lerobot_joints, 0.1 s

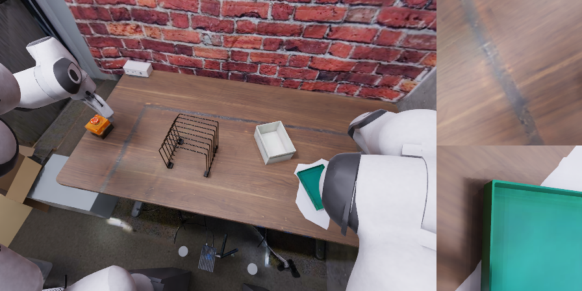R joints 15 42 -40 -111 46 111 144, 510 -402 63, -22 40 -89, -44 77 45, 78. L joints 43 27 -16 -103 -1 121 -78, 553 526 182, -6 -20 -98, 47 86 -20, 78. Camera 146 4 791, 50 9 -86, 19 -98 0
{"right_j1.pos": 15.4, "right_j2.pos": 41.9, "right_j3.pos": -40.0, "right_j4.pos": -110.6, "right_j5.pos": 45.8, "right_j6.pos": 111.2, "right_j7.pos": 143.6, "right_grip.pos": 100, "left_j1.pos": 42.5, "left_j2.pos": 27.2, "left_j3.pos": -15.5, "left_j4.pos": -103.4, "left_j5.pos": -1.2, "left_j6.pos": 121.2, "left_j7.pos": -78.0, "left_grip.pos": 100}

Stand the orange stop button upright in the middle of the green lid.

{"right_j1.pos": 15.9, "right_j2.pos": 38.9, "right_j3.pos": -41.8, "right_j4.pos": -110.6, "right_j5.pos": 43.4, "right_j6.pos": 109.0, "right_j7.pos": 145.0, "right_grip.pos": 100, "left_j1.pos": 42.0, "left_j2.pos": 30.9, "left_j3.pos": -14.2, "left_j4.pos": -99.4, "left_j5.pos": 1.0, "left_j6.pos": 122.3, "left_j7.pos": -77.0, "left_grip.pos": 100}
